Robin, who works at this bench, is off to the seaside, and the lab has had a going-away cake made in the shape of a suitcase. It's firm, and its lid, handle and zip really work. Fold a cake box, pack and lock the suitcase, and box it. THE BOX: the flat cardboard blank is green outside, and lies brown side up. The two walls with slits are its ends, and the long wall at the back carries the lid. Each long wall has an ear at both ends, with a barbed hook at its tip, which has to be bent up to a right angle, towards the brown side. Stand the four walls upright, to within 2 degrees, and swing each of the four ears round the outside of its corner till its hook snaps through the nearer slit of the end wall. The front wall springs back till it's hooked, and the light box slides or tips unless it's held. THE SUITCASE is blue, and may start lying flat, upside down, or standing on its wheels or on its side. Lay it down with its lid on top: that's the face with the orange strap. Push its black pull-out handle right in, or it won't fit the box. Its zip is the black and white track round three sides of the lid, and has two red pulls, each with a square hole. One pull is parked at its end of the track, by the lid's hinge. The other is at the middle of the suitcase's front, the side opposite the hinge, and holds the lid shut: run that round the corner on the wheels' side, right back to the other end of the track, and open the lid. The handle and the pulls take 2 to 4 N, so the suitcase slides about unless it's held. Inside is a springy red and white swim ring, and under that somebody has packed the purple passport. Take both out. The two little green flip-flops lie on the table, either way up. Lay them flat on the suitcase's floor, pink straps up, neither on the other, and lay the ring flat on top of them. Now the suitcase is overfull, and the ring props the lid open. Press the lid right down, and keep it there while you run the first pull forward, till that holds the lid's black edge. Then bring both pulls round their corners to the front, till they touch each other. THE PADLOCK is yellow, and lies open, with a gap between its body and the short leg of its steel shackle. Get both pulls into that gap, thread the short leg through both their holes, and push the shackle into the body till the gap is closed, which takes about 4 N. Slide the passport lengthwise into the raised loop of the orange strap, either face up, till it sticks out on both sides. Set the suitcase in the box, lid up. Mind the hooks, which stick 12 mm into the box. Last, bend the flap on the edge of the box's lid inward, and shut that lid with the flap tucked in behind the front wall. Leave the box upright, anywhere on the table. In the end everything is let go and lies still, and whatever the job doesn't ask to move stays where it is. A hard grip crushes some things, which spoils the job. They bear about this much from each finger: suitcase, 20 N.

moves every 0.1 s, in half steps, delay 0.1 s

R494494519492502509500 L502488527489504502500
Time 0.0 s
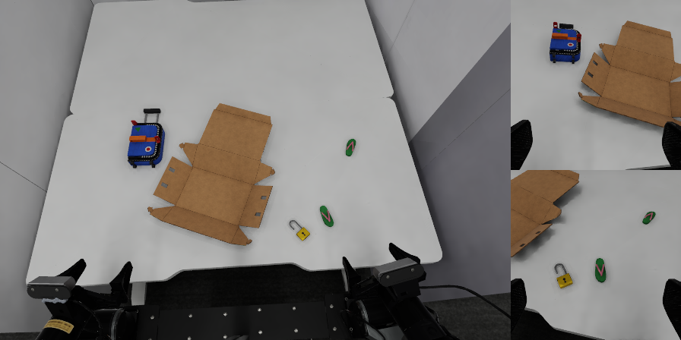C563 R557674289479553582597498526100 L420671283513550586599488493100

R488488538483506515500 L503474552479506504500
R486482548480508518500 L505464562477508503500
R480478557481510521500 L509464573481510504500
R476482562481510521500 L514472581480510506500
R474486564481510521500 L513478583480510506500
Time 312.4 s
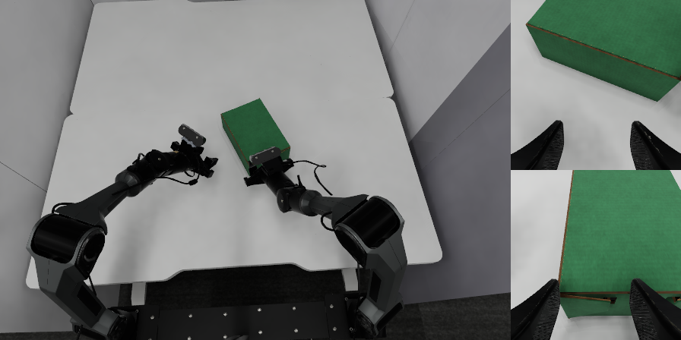C563 R500712364465555576591499542050 L463704365545572553576501434050

R516438481511502504500 L480488488
R514440481511502504500 L493500494
R514444483509502506500 L499504496
R511446486509502506500 L501502496
R510450492509502506500
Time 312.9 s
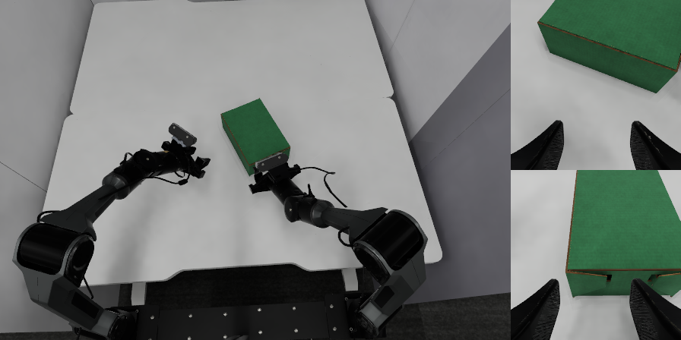C563 R503706357465555576591499542050 L459701363545572552575500434050

R508454493509502504500
R507456495509502504500
R507456497511502504500
R507456497511502506500
R504456499511502506500
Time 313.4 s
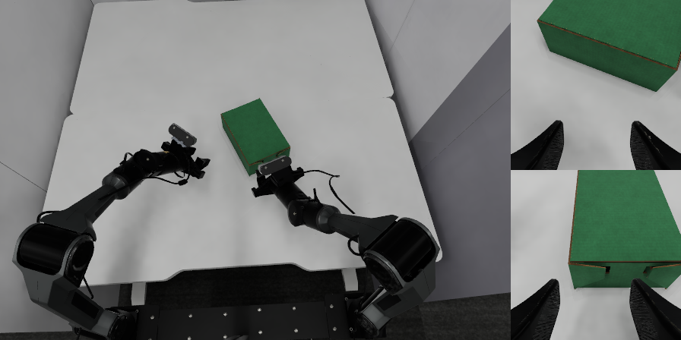C563 R505704354465555576590499543050 L459701363545573552575500434050

R503458505511504506500
R502460509509504506500
R502462511509504506500
R502464511511502504500
R500464510511502504500
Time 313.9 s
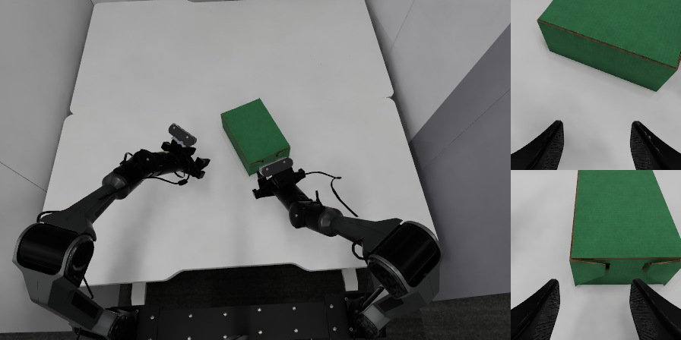C563 R505703352465556576591499542050 L459701363545573552575500434050

R499464512511502504500
R500468510509502504500
R500476510507502504500
R500484508505502503500
R499490506
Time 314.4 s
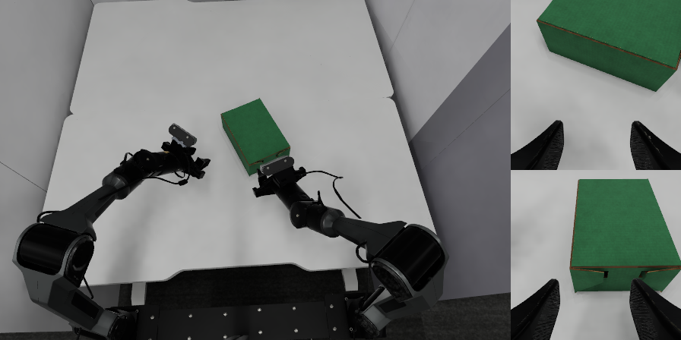C563 R505700353465553577591499542050 L459701363545573552575500434050

R499492506
R499494504
hold
hold
hold
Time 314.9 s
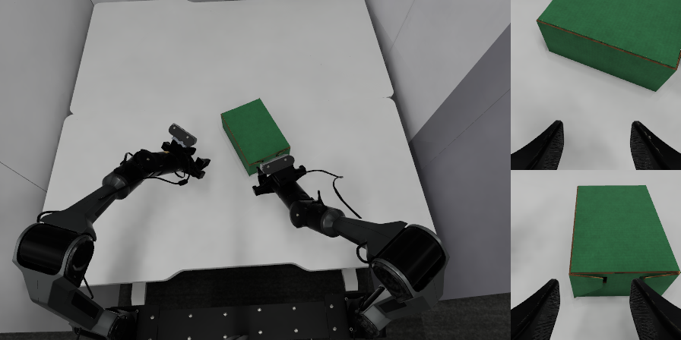C563 R505699354465551578591499542050 L459701363545573552575500434050

hold
hold
hold
hold
hold
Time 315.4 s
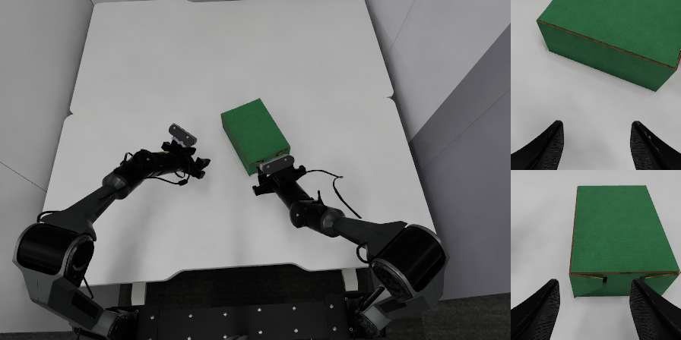C563 R505699354465551578591499542050 L459701363545573552575500434050

hold
hold
hold
hold
hold
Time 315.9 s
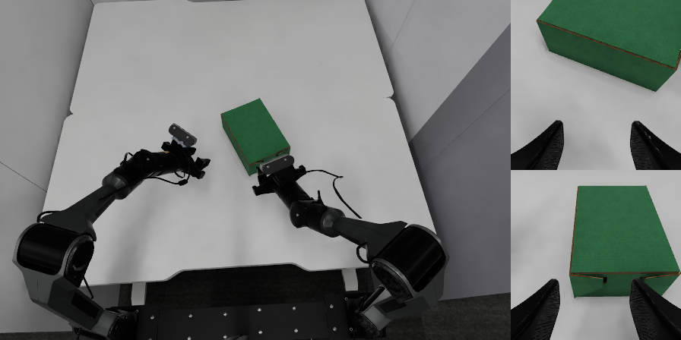C563 R505699354464551578591499542050 L459701363545573552575500434050

done
